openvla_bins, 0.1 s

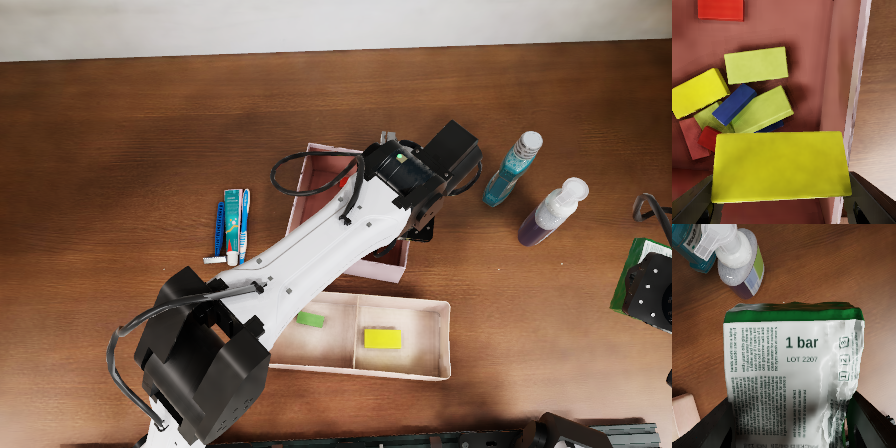R 353 68 529, 18 -7 98, 92 36 -15, 49. L 78 -8 714, 1 9 100, 99 10 -2, 58. Camera 794, -1 -37 -93

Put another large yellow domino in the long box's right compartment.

128 128 128 128 128 128 96 130 139 125 128 128 128 116
